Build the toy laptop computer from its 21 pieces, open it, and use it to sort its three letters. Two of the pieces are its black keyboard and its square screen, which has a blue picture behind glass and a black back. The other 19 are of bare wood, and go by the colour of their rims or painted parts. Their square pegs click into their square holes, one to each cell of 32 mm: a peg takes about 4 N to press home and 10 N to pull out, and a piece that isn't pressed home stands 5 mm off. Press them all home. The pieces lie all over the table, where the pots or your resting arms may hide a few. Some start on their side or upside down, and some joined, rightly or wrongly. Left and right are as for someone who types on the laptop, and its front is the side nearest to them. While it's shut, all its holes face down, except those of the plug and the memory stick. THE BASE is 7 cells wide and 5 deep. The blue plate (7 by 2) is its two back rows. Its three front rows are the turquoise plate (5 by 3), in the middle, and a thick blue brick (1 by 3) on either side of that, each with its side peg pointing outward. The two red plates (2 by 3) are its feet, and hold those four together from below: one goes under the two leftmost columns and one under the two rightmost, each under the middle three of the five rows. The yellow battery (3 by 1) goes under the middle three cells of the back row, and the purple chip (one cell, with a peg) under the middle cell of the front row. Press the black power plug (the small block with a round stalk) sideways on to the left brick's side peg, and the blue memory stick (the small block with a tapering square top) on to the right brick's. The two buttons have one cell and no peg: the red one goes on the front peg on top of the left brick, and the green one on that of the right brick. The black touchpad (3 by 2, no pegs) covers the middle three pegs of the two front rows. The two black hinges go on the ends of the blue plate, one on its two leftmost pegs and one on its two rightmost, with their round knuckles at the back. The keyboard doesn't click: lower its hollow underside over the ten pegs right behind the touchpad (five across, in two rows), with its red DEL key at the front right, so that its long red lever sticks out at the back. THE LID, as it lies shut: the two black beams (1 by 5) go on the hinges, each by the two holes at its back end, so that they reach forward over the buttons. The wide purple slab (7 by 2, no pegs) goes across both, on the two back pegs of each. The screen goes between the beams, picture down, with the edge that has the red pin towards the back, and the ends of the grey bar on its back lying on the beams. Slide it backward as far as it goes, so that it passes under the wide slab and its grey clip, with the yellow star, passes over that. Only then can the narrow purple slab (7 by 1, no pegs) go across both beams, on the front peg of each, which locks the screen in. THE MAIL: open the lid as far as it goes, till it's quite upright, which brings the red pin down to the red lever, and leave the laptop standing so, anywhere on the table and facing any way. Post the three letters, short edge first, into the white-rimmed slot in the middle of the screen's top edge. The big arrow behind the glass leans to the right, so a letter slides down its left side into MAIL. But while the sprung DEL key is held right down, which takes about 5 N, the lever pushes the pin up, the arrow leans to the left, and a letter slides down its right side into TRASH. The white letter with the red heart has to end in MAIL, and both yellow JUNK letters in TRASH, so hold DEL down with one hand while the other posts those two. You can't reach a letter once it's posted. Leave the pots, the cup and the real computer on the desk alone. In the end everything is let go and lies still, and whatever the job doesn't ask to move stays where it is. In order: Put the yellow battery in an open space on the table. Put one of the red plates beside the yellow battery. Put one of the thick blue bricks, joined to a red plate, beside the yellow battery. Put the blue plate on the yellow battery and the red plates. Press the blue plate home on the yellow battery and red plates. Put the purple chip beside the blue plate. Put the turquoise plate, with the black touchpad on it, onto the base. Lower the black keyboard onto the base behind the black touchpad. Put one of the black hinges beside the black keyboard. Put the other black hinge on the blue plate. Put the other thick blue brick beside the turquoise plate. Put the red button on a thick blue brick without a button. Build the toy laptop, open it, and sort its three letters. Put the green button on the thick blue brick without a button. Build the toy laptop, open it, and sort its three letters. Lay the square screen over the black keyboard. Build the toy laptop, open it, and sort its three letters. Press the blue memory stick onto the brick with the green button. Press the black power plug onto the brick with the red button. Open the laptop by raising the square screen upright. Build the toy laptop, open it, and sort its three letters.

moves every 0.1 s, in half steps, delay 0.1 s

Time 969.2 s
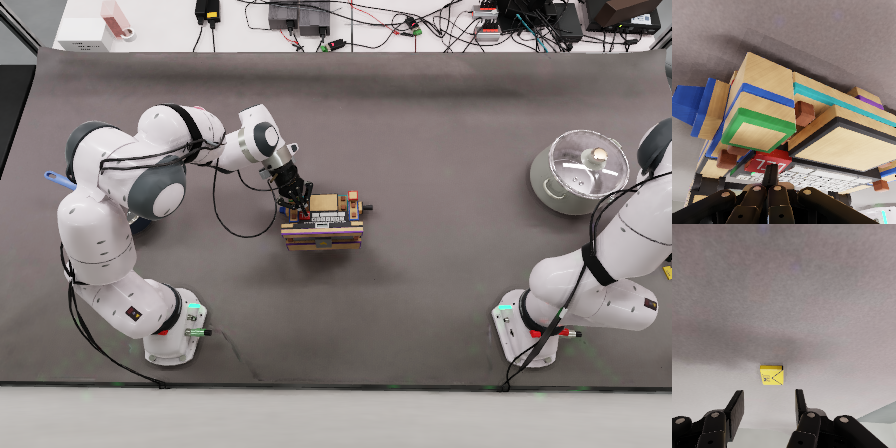C570 R754797327514570430598501521047e667666339 L472793362539570439585499553001e404658332

R498496500 L494526490
R498496498 L494526490
R496498498 L494526490
R496498498 L494526490
R496498498 L494526490
R496498498 L494526490
R498508490 L494526490
R498518482496502502500 L494526490
R498528476496504502500 L494526490
R498534474496506500500 L494526490
R500532476498506500500 L494526490
R502528482 L494526490
R504522488502504498500 L494526490
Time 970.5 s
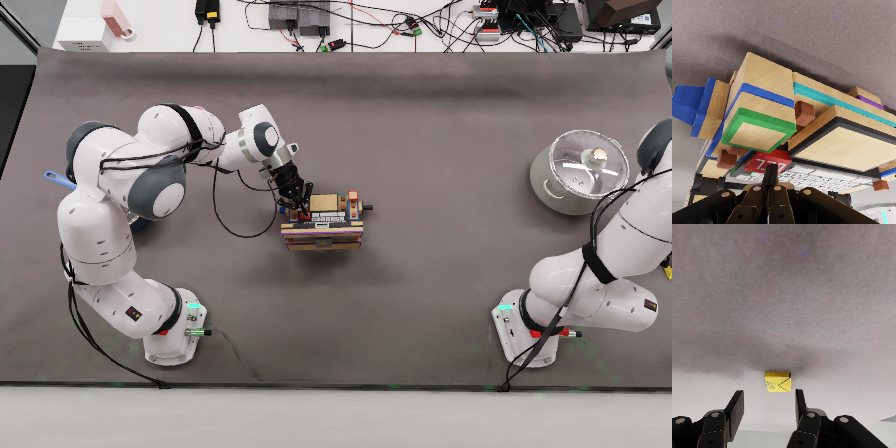C570 R753802322511569428598503517047e669668340 L472793362539570439585499553001e404658332

R506518490 L494526490
R508516492 L494526490
R510514494 L494526490
R510514496504500496500 L494526490
R510514498504500496500 L494526490
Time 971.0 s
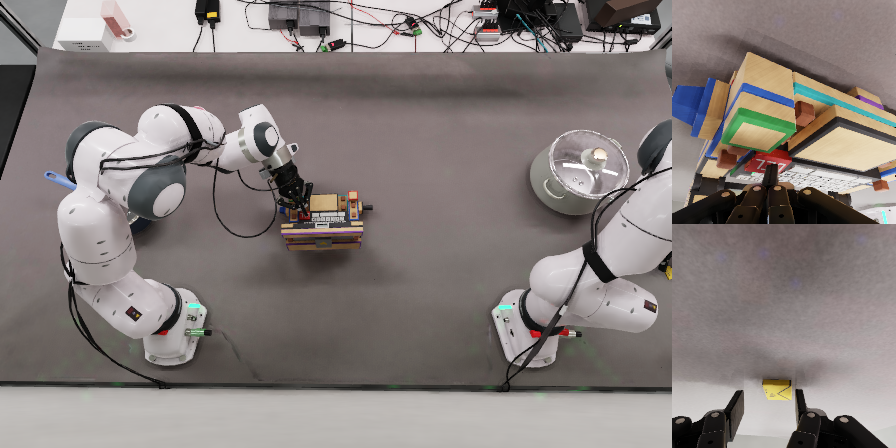C570 R753804320510569428599503516047e670670340 L472793362539570439585499553001e404658332

R508512502504500496500 L494526490
R508510502504500496500 L494526490
R506508504 L494526490
R504506504 L494526490
R504504504 L494526490
